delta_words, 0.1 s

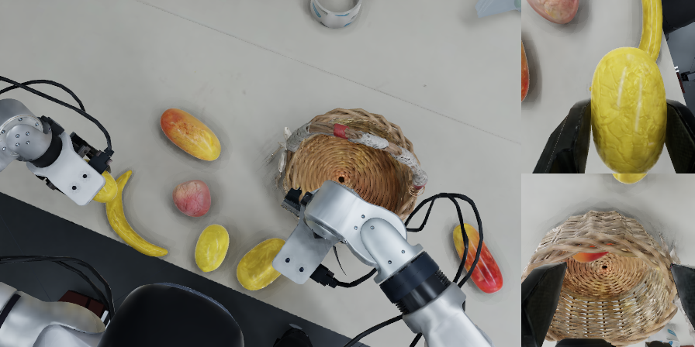R 80 777 131, -2 99 13, -83 -9 55, 72. L -242 822 189, 35 92 -17, -66 11 -75, 42. Camera 921, 0 97 24, 100 0 0

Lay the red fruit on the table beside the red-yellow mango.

R right 27 down 14 away 29 tipaway 2 ccw 5 tipright 4 open 2 L right 0 tipaway 0 close 42
